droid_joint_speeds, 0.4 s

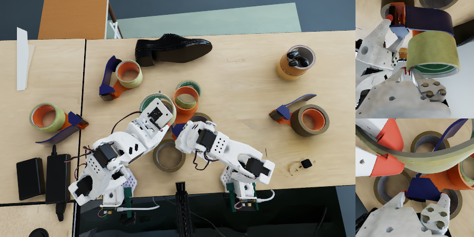R joints -65 -16 -9 89 -93, 109 -9 131, 19 30 -93, 83 -56 -2, 53. L joints 50 -34 -15 84 92, 128 37 231, 49 -64 -58, 80 60 2, 3. Camera 6 14 696, 26 -3 -96, -5 -100 2

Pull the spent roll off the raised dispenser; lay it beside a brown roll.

[0.53, 0.42, -0.44, 0.01, -0.20, 0.90, -0.21, -0.07, 0.23, -0.09, -0.01, 1.00]
